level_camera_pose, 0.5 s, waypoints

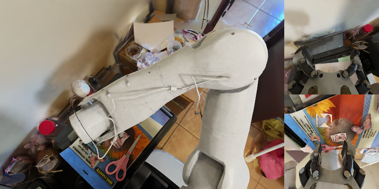R -123 678 52, -6 99 -8, 81 10 58, 66. L -549 632 -218, -46 59 66, 82 1 57, 120. Camera 946, 0 95 30, 100 0 0
R469669263494599492581510558066 L363658196454559566582501557120

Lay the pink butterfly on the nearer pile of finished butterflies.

R457676243514595473589500545066
